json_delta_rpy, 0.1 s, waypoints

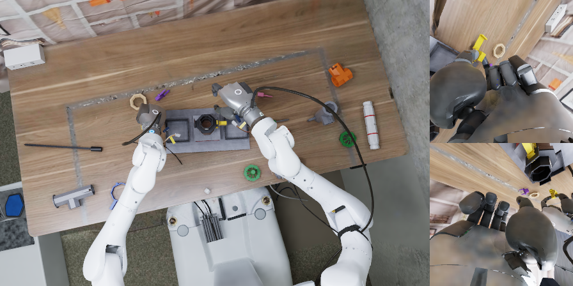R 617 -53 221, 22 33 -92, -97 15 -18, 25, tips -47 -141 238, -46 -176 237, -11 -127 172, 11 -127 167, 23 -134 139. L 611 181 103, 4 47 -88, 100 -6 1, 8, tips -65 155 216, -67 173 218, -32 148 127, -13 151 125, 2 166 111. Camera 290 20 1384, 16 -3 -99, -21 -98 0

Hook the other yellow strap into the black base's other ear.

{"right": {"position": {"x": -0.3, "y": -0.9, "z": -0.7}, "rotation": {"roll": 0.3, "pitch": -0.2, "yaw": 0.3}, "grip": 0.28, "thumb": {"thumb_x": 0.3, "thumb_y": -0.4, "thumb_z": -0.1}, "index": {"index_x": 0.4, "index_y": 0.9, "index_z": -0.3}}, "left": {"position": {"x": -2.0, "y": -17.8, "z": 9.4}, "rotation": {"roll": -3.0, "pitch": -0.2, "yaw": -1.1}, "grip": 0.00, "index": {"index_x": 0.0, "index_y": -0.1, "index_z": 0.0}, "ring": {"ring_x": 0.0, "ring_y": 0.0, "ring_z": -0.1}}}
